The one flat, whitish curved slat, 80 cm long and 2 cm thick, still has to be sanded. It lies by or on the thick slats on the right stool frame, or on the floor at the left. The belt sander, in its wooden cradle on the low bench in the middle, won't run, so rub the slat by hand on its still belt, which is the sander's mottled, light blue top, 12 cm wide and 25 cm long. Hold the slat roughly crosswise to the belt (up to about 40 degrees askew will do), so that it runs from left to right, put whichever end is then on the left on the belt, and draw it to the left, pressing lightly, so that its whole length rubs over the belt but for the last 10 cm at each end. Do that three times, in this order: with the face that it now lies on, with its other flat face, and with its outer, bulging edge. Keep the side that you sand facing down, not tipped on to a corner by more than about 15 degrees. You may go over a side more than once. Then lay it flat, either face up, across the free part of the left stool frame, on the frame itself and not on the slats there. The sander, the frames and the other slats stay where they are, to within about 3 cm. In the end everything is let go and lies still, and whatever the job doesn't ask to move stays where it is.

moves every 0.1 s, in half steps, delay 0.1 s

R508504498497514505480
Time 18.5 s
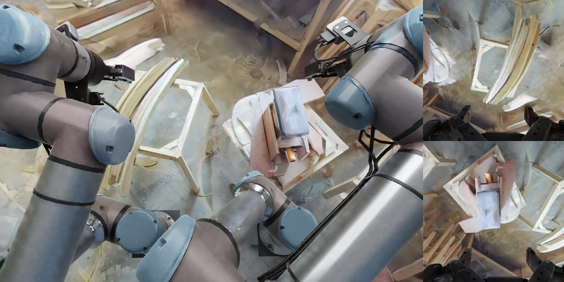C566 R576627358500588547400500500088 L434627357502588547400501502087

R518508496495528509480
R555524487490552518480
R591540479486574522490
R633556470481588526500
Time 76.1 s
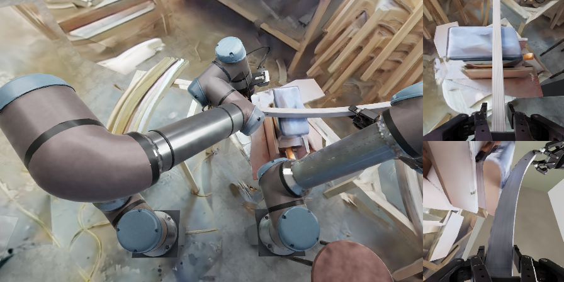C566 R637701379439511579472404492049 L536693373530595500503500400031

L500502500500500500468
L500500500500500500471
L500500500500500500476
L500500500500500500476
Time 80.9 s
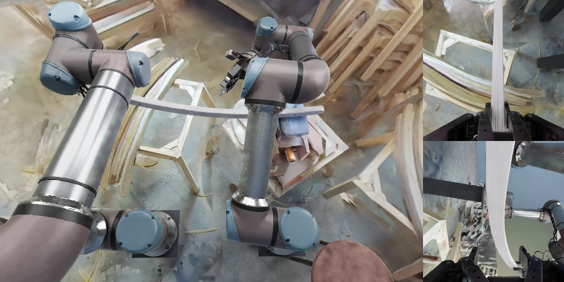C566 R504699399436501423512401489068 L415667372494600505503505400023

R417536485494464511500 L378510495
R432528479495468509500 L382510495501500503490
R449518477496474507500 L399510497
R464512478497478505500 L414508499
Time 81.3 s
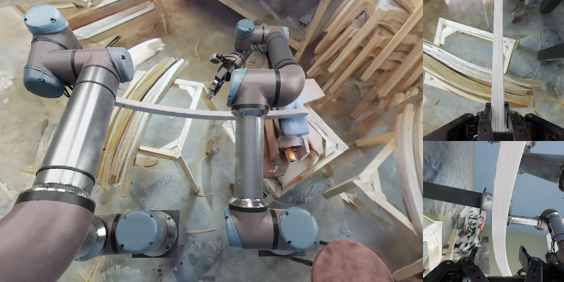C566 R494703397448497415517402493068 L400669371493600505502505400023

R477506483498486504500 L441504500
R486502488499490502500 L463502501
R493500492 L479498500
R496498495 L488498501
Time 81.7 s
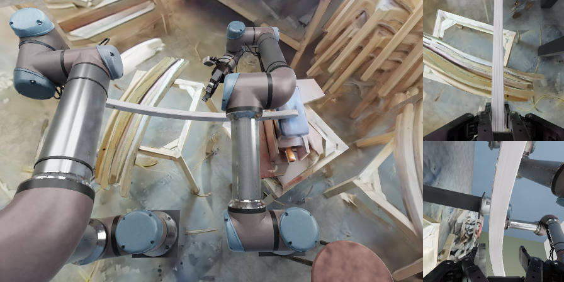C566 R491704395453495412519402495068 L394670371493600505502505400023

R497498496 L495496502
L496496503
L497496501
hold
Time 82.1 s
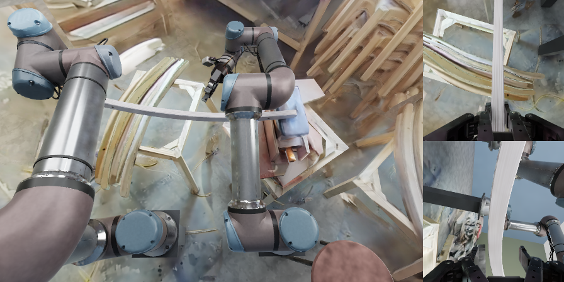C566 R491704395454495411519402496068 L393669371492600505502505400023

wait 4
R492500482
R483500461498502499500
R467500427496502498500
R451494401494502499500
R446494389
R444492385
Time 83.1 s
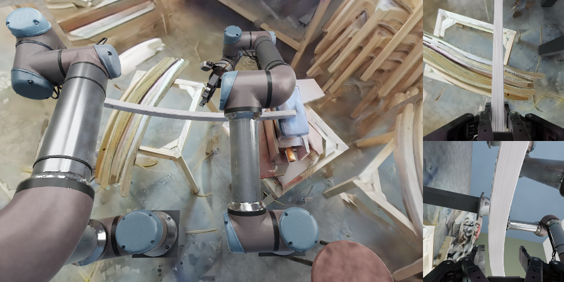C566 R487705386453493412519402498068 L393669371492600505502505400023

R450492400
R456492413
R466492434
R473492449
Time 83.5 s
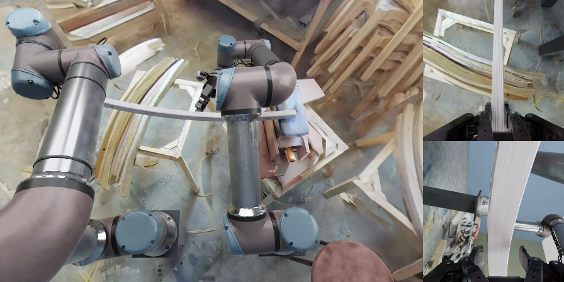C566 R481704374453492412518402499068 L393669371492600505502505400023

R482494465501500498489
R489494478501500498489
R493496487501500498481
R497496494500500500482
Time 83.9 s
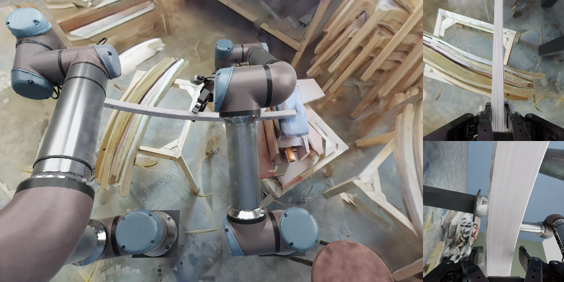C566 R479704370453492412518402499058 L393669371492600505502505400023

R497496496500500500460
R498496499502500501460
R498498499502500501460
R499498502502500501460
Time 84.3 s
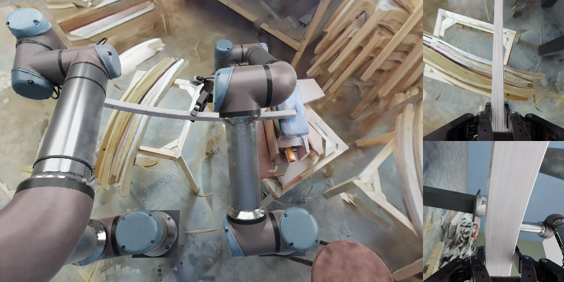C566 R479703370453492412518402499045 L393669371492600505502505400023

R499498502500500500460
R499498502500500500460
R499498502500500500460
L500500500500500500524
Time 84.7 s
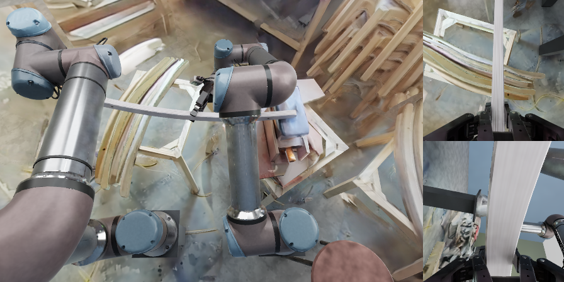C566 R479703370453493412518402499045 L393669371492600505502505400023

L500500500500500500524
L498494499500500500524
L496490500500500500524
L483460498500498500521
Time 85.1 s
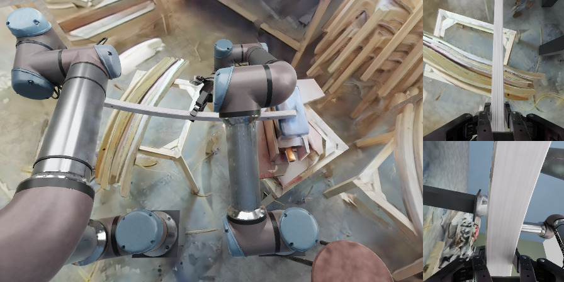C566 R478703370453493412518402498045 L393669371493600505502505400041

L471430498502498501506
R500478504508496502490 L464416494
R496456507517490502490 L461408492
R486464522534480496490 L458406486500500500520
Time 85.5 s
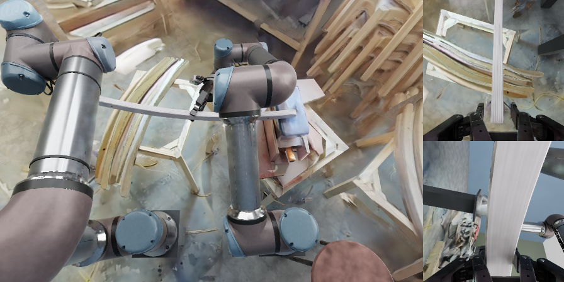C566 R478702370454494412518402497045 L390662371492600505503505400047

R475478539549470490490 L453402481499500502520
R461524559564462482490 L449408477499500502520
R450564575573456478490 L446414473499500502520
R440598590579450484490 L446426473502500501510
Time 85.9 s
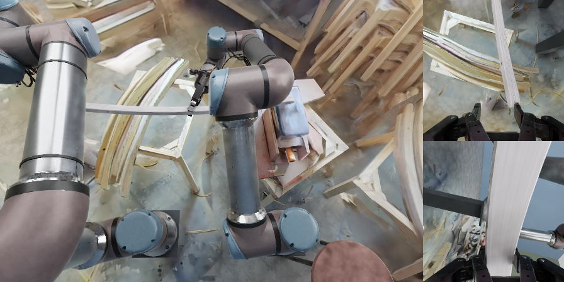C566 R475701375466515407516403479045 L385651369492600505503505400067

R432620600583446490490 L449436472
R429622601581444505490 L453450477
R428612600578440520490 L458462482
R431592590571440536490 L464472487
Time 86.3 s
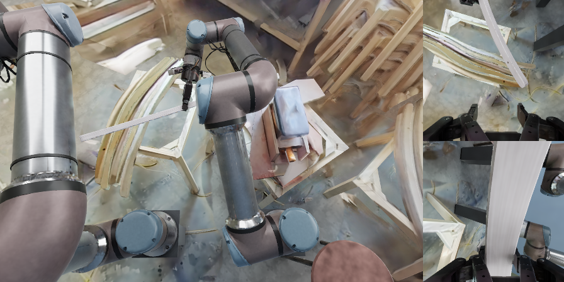C566 R468714386487547412521415452045 L379644366492600506502506400067

R435574583565438549490 L470482493
R440558572558436557490 L475490496
R444546565553436561490 L479494497
R448540558549436565490 L481498501
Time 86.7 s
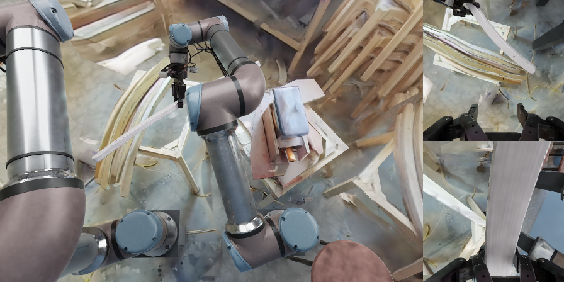C566 R460723396496567426551437441045 L376642365492600506502506400067

R451534553548436567490 L483500502
R455540549545436568490 L485502503
R457546545545434568490 L486504504
R463576539546436566490 L488504505
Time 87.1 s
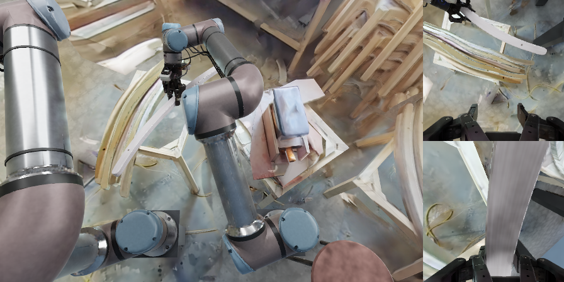C566 R454727402494579439579467449045 L374642365492600506502506400067

R466602534546436562490 L490504506
R476624523538450548490 L493502505
R485640515528464531490 L494502503
R492632507517480518490 L495500502
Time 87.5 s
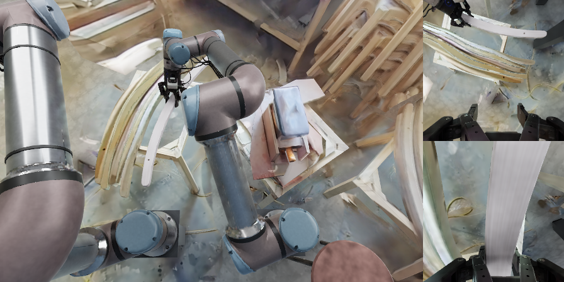C566 R451739406487586451594495467045 L373643366492600506502506400067

R496626503510490510490
R498608499504494505490
R498588499
R499568497
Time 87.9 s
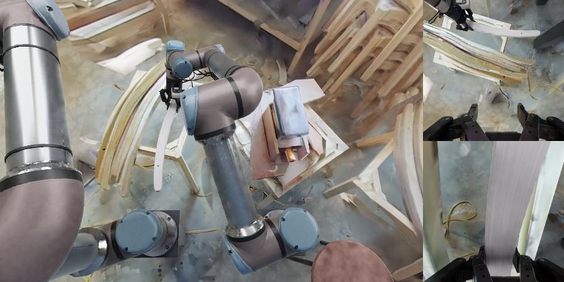C566 R450753407486588454596500471045 L373643366492600506503506400067

R499552497
R499538497
R499526497
R501518498
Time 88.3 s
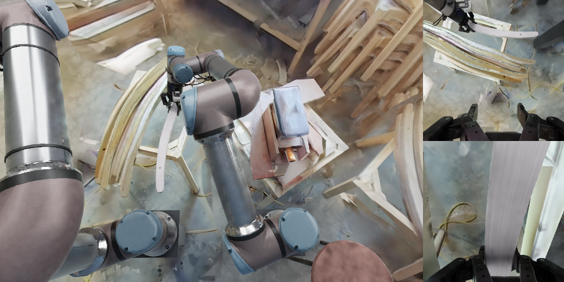C566 R450758407486588454596500471045 L373643366492600506503506400067

R501512498
R501510498
R501508498
R501506498
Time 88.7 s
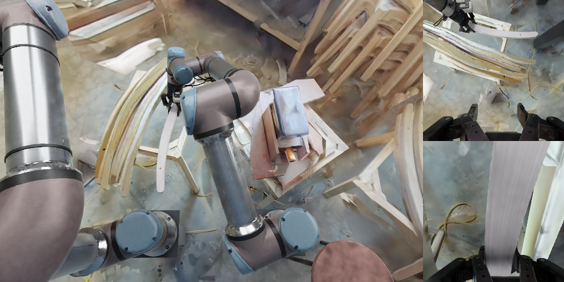C566 R450759407486588454596500472045 L373643366492599506503506400067

hold
hold
hold
hold
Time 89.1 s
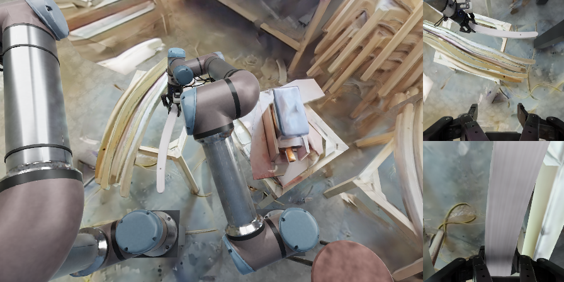C566 R450760406486588454596500472045 L373643366492600506503506400067

hold
R500496500500500500524
R500496500500502500524
R502482508500500500524
R503468515500500500524
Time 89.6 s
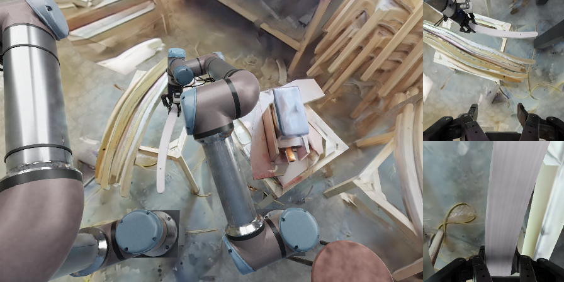C566 R450760406486588454596500472051 L373643366492600506503506400067

R507436529500500500517
R509408541
R511372542
R512344541
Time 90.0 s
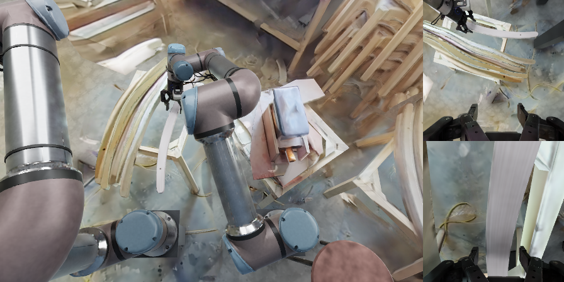C566 R451752409486588454596500471068 L373643366492600506503506400067

R510332535
R508328527
R506348522
R505370516
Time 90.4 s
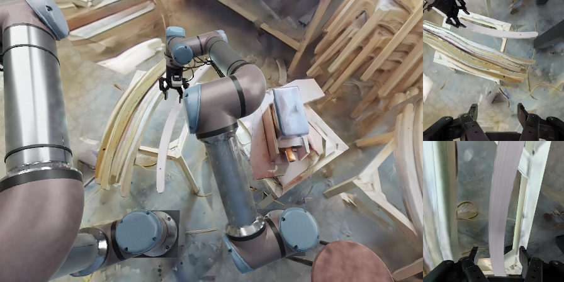C566 R452733413486588454596500471068 L373643366492600506503506400067

R503408511
R503440506
R502466505
R501480503
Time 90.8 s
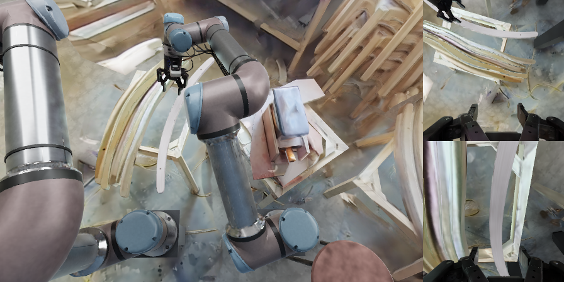C566 R453723414486588454596500471068 L373643366492600506503506400067

R501488503
R501492503
R501494503
hold
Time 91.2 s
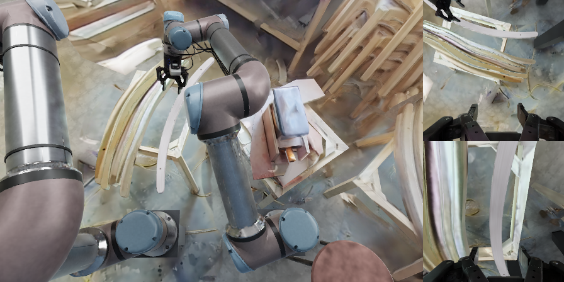C566 R453722414486588454596500471068 L373643366492600506503506400067

hold
hold
hold
hold
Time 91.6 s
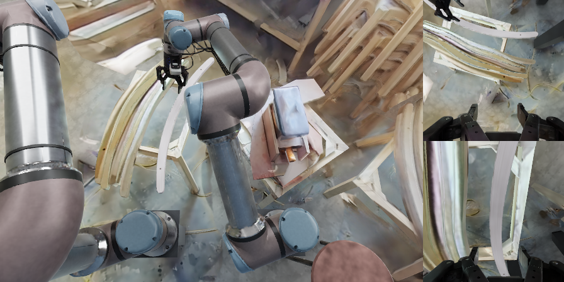C566 R453721414486588454596500472068 L373643366492600506503506400067

hold
hold
hold
hold
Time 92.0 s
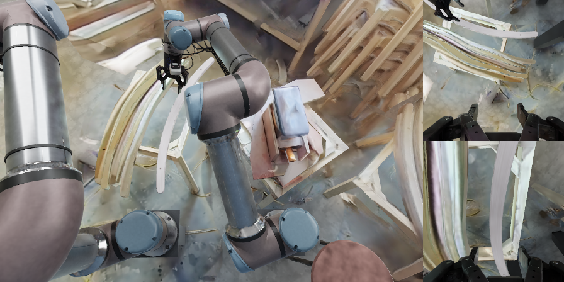C566 R453721414486588454596500472068 L373643366492600506503506400067

hold
hold
hold
hold
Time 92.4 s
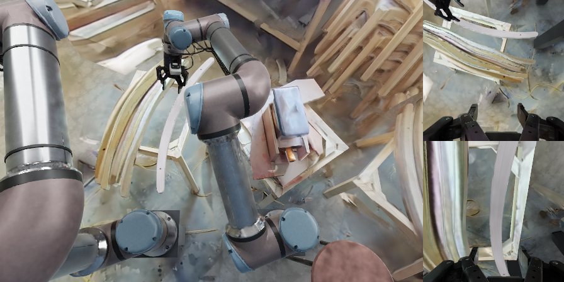C566 R453721415486588454596500472068 L373643366492600506503506400067

hold
hold
hold
hold
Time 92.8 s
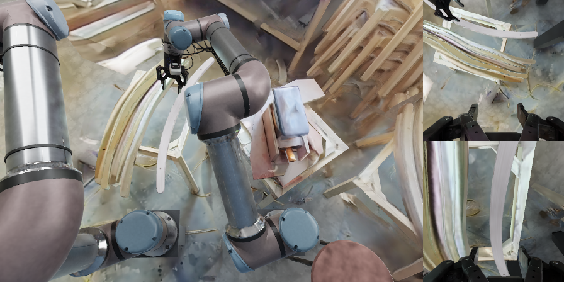C566 R453721415486588454596500472068 L373643366492600506503506400067

done
